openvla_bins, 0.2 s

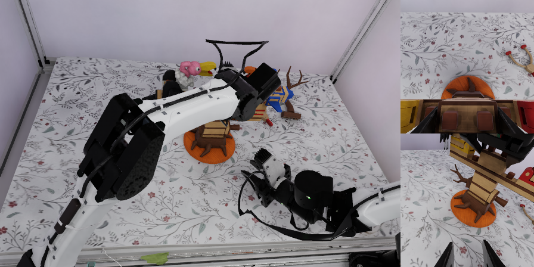R 129 92 724, -64 -41 65, 72 -62 32, 35. L 54 -75 765, -17 -11 98, 98 2 18, 63. Camera 699, 15 -62 -77

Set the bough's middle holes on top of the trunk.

128 128 128 128 128 128 94 126 128 130 126 129 126 135
